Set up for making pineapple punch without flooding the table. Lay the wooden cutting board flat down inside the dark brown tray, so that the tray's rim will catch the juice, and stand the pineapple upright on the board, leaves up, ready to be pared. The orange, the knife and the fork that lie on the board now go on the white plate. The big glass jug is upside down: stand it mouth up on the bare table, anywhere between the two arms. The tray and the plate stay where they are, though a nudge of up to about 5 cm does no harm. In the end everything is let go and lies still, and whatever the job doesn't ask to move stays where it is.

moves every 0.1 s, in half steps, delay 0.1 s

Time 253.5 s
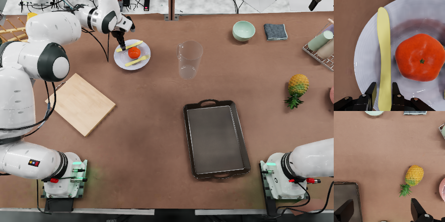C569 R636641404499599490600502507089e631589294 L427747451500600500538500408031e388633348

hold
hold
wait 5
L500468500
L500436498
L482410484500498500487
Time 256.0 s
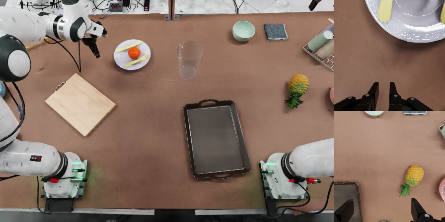C569 R636641404499599490600502507089e631589294 L391738429497600498554500416021e375607331

L438506446504486494500
L448504454504488494500
L446504452504488492500
L444504452504488492500
L436506448504488494500
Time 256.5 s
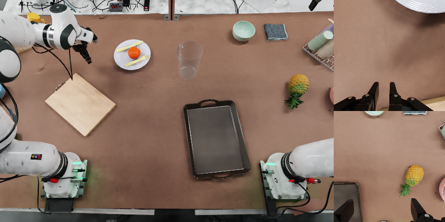C569 R636641404499599490600502507089e631589294 L379740421497600498560500420021e371603327

L448504456504492494500
L446504456504492494500
L444504454504492494500
L436504450506490494500
L446502458506492494500
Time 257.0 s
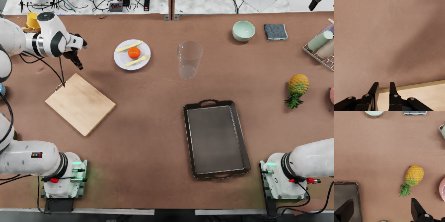C569 R636641404499599490600502507089e631589294 L367743412497600497566500425021e368601323

L444502456506492494500
L442502456506490496500
L434504452506490496500
L448502460506492496500
L444502460506492494500
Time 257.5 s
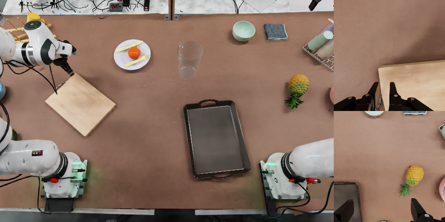C569 R636641404499599490600502507089e631589294 L354745404498600498571500430021e364598320

L446502460506492496500
L444500462506492496500
L454498468506494496500
L462498474506494496500
L470496480506496496500
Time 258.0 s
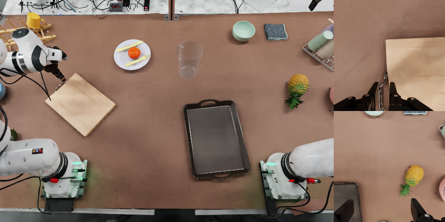C569 R636641404499599490600502507089e631589294 L343747396498600497575500434021e361597318

L476496484506496496500
L480494486506496496500
L482494490506498498500
L486492494506498498500
L488492494506500498500
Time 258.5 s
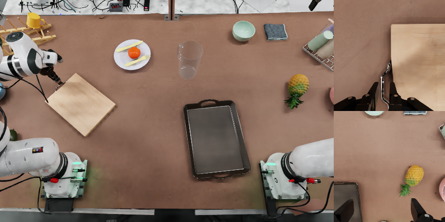C569 R636641404499599490600502507089e631589294 L338748393499600497578499437021e360597317

L486492494506500498500
L484494492506500498500
L486494494506500498500
L490492496506500496500
L496490500506500496500
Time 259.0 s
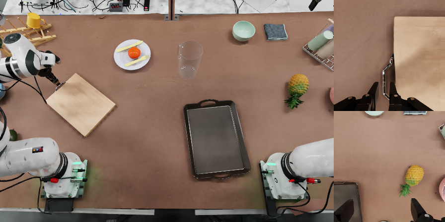C569 R636641404499599490600502507089e631589294 L335749391499600497578499438021e359597317

L498490502506500498500
L500490504506502498500
L502490504506502498500
L502492502506502498500
L502494500
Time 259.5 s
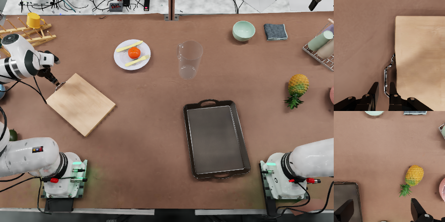C569 R636641404499599490600502507089e631589294 L335748391499600498578500438021e359597316

hold
hold
hold
hold
hold
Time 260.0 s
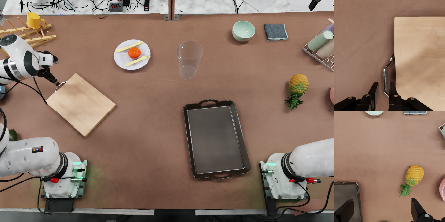C569 R636641404499599490600502507089e631589294 L335747391500600500578500437021e359596315

L498506506
L496512508
L496514510
L494520512
L492524514
L492528516
L490534518498498500500
L490538520
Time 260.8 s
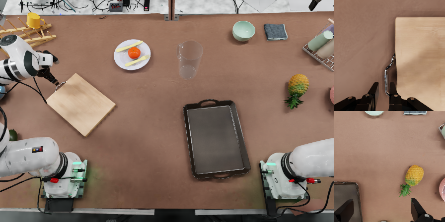C569 R636641404499599490600502507089e631589294 L335748391500600501578501437021e359596315

L488536522
L488536524
L490536522
L490538522
L492538520
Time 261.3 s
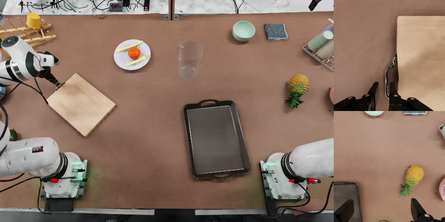C569 R636641404499599490600502507089e631589294 L334750392500600501578501438021e358598318

L492538520
L492538518
L492534518
L494532518
L494530520
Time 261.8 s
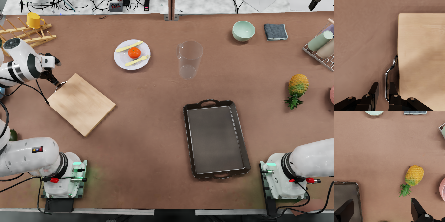C569 R636641404499599490600502507089e631589294 L334753392500600500578501438021e358599320

L494530520
L494530520
L494532518
L496532518
L496532518
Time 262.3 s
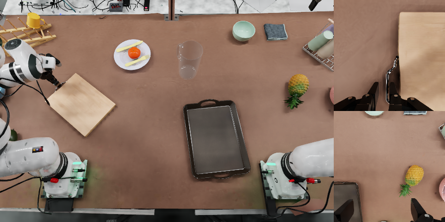C569 R636641404499599490600502507089e631589294 L334755392499600500578501438021e358600321

L496532518
L496532518
L496532518
L496534518
L498534516
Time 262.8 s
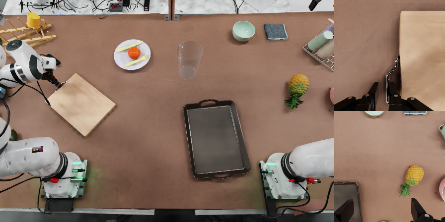C569 R636641404499599490600502507089e631589294 L334756392499600501578501438020e358600322

L498534516
L498534516
L498534516
L498534516
L498534516
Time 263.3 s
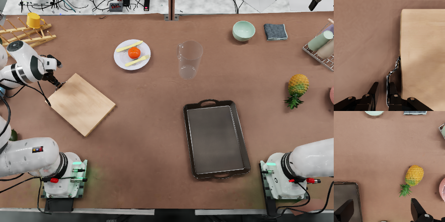C569 R636641404499599490600502507089e631589294 L333757392499600501578501438020e357601323

L498536516
L498540516
L500500500500500500500
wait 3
L500500498500500500479
L500500498500500500479
L500500500500500500480
L496500504500500500493
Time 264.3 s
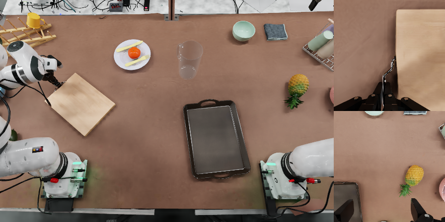C569 R636641404499599490600502507089e631589294 L334757392499600501578501438007e357601323

L496500504500500500493
L496500504500500500493
L496500504
L496500504
L496500504
L496500504
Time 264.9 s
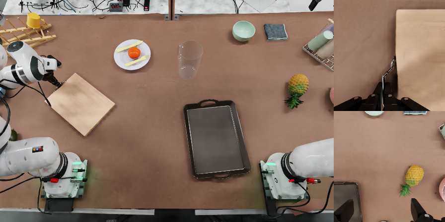C569 R636641404499599490600502507089e631589294 L334757392500600501578501438007e357601323

L488484510
L480466516
L470448524502500504493
L466430528504502508493
L470408528508502514493
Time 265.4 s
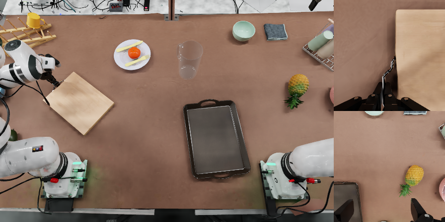C569 R636641404499599490600502507089e631589294 L331755393499600502578502438007e357600321

L474392524512500520493
L496372508518500528493
L518358490524498532493
L544346470530498534493
L560338458534500534493
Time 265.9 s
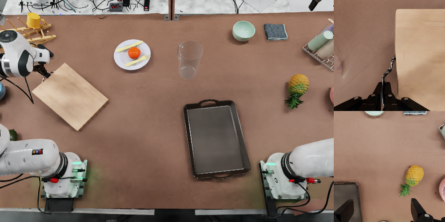C569 R636641404499599490600502507089e631589294 L325737398481598511576521438007e360594310

L572338446536500534493
L558382452526498522493
L560384446526498524493
L566386442528498528493
L578376435532498536493
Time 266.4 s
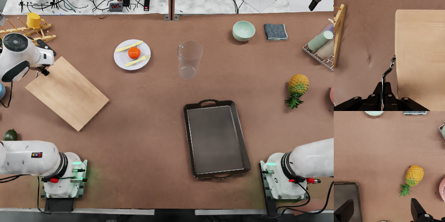C569 R636641404499599490600502507089e631589294 L334713392462588529568547444007e363586281

L589370425534498540493
L593366417536500542493
L595372409538500542493
L597380405540502544493
L589400411536502538493
